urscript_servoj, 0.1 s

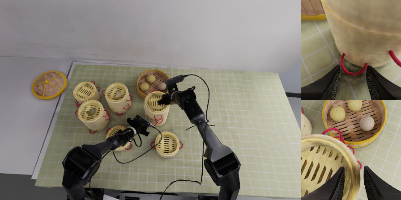R joints 27 120 -118 -2 62 2, 479 -51 196, 46 23 -86, 44 -90 -1, 27. L joints -30 110 -50 11 -15 -8, 397 66 25, 62 -40 -67, -55 -83 0, 39. Camera 76 19 926, 46 2 -89, 7 -100 1
servoj([0.4667, 2.0908, -2.0612, -0.0309, 1.0839, 0.0435]) # right
rq_move(185) # right
servoj([-0.5280, 1.9277, -0.8693, 0.1987, -0.2682, -0.1332]) # left
rq_move(153) # left

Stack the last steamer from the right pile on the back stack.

rq_move(182) # right
rq_move(255) # left
